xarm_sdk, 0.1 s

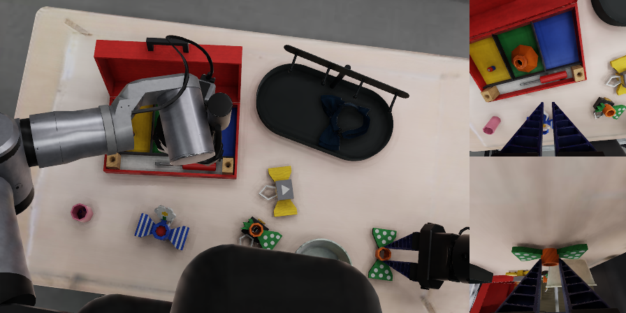R 200 -295 27, -1 59 -81, -100 -1 0, 27. L 332 121 134, 5 3 -100, -16 -99 -4, 15. Camera 137 10 1222, 18 2 -98, 14 -99 0
right.set_servo_cartesian([200.5, -295.3, 27.5, 179.8, 36.0, -89.5])
right.set_gripper_position(220)
left.set_servo_cartesian([332.3, 121.1, 133.7, -177.9, -2.4, -9.1])
left.set_gripper_position(120)

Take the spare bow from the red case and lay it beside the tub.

right.set_servo_cartesian([200.6, -295.2, 27.5, 179.8, 36.0, -89.6])
right.set_gripper_position(0)
left.set_servo_cartesian([335.2, 124.2, 128.0, -177.1, -1.0, -18.1])
left.set_gripper_position(115)
